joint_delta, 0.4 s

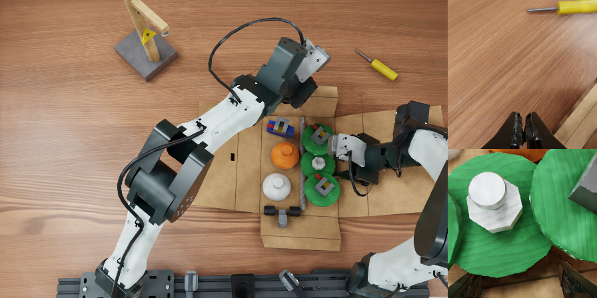R joints -16 100 49 -43 -35 -98, 272 -225 18, 12 59 -80, 98 -18 1, 57. L joints -40 131 98 -9 9 7, 461 -155 86, 48 -57 -67, -77 -64 -1, 0. Camera 20 2 890, 32 4 -95, -1 -100 -5

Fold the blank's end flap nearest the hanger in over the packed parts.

R496507503499529504499 L477451406514474473500
